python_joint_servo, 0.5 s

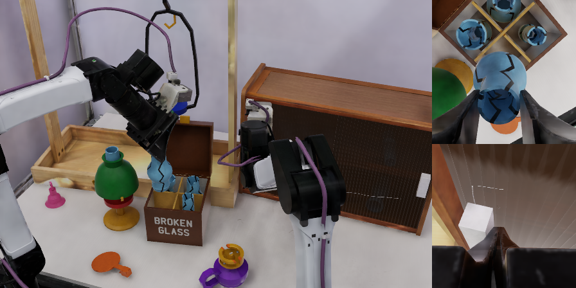R joints 31 108 63 34 21 2, 492 -75 165, 97 17 -20, 18 -98 2, 0. L joints -34 85 88 -57 -1 0, 293 110 248, 48 -32 -82, -55 -83 0, 33. Camera -545 -301 884, 79 26 -55, 31 -95 0
right.servo_j([0.538, 1.892, 1.098, 0.594, 0.365, 0.039])
right.gripper.move(0.000)
left.servo_j([-0.596, 1.488, 1.536, -1.002, -0.009, -0.005])
left.gripper.move(0.033)

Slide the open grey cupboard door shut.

right.servo_j([0.573, 1.914, 1.134, 0.605, 0.390, 0.057])
left.gripper.move(0.011)
